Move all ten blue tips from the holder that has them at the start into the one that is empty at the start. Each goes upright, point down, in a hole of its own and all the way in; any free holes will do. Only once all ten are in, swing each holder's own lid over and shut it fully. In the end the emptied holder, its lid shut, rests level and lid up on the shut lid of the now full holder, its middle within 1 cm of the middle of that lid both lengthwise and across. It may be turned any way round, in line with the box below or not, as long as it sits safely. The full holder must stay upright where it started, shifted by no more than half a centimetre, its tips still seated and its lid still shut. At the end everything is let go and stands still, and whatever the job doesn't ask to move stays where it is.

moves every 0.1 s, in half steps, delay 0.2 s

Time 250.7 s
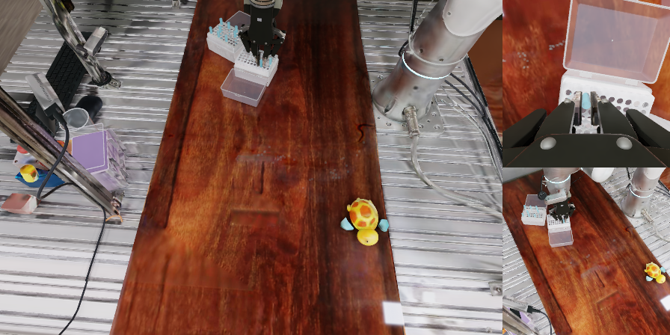C563 R506654414500600500597500478009e590481405

R494468500
R494466500
R494466500
R494466500
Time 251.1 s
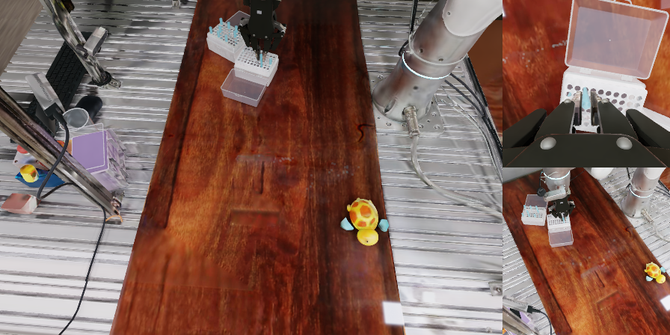C563 R506649414500600500597500478009e595480403

R494466500
R496472500
R497478499
R499490498
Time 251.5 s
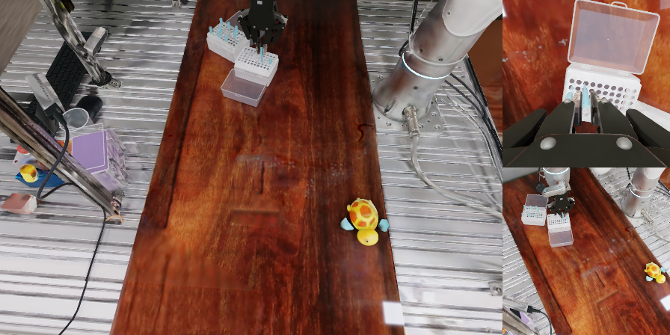C563 R506644414500600500597500478009e600479402

R498496501
hold
hold
R477498535499520498492e478504509
